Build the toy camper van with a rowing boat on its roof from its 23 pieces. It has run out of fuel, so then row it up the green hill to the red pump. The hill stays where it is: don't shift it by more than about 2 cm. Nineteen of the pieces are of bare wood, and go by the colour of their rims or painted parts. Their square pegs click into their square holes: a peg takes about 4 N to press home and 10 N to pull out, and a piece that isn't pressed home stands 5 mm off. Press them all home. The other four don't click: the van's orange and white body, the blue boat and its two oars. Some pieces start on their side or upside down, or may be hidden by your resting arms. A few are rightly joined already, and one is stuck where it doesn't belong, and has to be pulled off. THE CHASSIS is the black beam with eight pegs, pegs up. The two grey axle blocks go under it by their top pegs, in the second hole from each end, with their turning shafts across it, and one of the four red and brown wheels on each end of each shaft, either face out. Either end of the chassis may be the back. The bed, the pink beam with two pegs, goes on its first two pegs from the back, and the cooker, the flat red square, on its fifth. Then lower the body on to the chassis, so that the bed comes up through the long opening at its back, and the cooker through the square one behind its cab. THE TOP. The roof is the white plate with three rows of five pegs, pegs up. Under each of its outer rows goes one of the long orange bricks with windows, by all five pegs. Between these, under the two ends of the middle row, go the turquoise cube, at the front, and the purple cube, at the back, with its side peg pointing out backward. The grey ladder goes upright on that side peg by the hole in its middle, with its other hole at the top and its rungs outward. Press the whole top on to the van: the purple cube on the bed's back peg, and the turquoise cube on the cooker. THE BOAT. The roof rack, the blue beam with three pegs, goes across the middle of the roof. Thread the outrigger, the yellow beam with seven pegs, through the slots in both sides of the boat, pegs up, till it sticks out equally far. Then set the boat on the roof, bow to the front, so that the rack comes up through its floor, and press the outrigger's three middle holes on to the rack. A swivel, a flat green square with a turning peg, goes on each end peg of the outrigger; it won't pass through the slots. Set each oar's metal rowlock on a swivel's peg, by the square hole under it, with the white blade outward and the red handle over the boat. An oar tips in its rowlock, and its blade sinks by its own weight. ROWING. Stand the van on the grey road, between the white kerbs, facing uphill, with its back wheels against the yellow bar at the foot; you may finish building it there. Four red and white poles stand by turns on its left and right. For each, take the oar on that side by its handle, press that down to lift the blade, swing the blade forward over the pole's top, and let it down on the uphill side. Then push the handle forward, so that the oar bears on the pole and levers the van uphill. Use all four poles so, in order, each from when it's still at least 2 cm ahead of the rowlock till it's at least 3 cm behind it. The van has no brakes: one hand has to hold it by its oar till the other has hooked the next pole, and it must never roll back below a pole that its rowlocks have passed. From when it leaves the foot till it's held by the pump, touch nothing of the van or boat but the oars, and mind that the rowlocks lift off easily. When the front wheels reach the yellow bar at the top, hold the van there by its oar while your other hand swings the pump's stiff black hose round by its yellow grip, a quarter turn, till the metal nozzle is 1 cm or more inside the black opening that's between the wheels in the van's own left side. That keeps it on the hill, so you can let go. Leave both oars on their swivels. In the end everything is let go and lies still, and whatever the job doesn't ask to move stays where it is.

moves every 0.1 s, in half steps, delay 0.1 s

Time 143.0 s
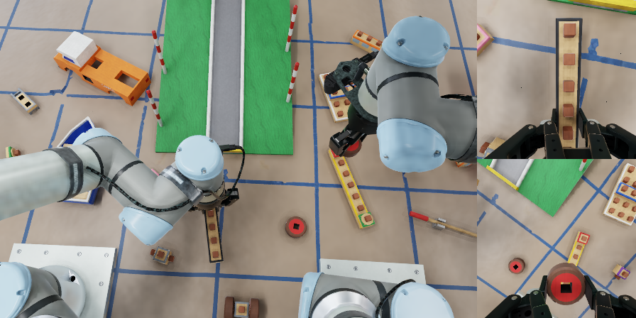C568 R557673327500600500582500557052 L483715304500600500599500514032

L491470462500520500490
L490470461500520500490
L490470461500520500490
L492472464500518500490
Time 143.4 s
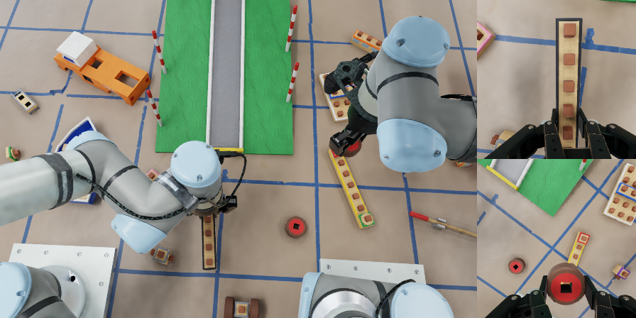C568 R557673327500600500582500557052 L482711299500600500600500506032

L491474462500520500490
L491476462500520500490
L490476461500520500490
L490476458500522500490
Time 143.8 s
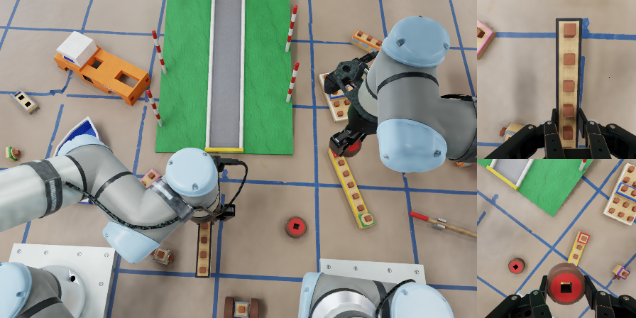C568 R557673327500600500582500557052 L481708295500600500600500498032

L490478458500522500490
L490478458500520500490
L491480462500518500490
L490484465500516500490
